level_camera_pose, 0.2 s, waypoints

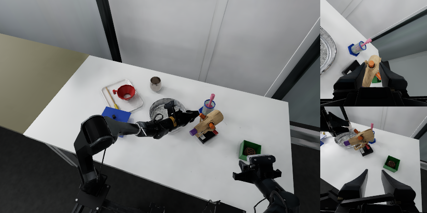R 331 724 241, -5 66 75, 100 1 7, 33. L 152 743 480, 79 32 52, 50 -83 -25, 36. Camera 928, 0 82 58, 100 1 0
R583681310495566575600501507033 L538686370579532552550417475036

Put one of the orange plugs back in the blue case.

R581680310494565576600500509033
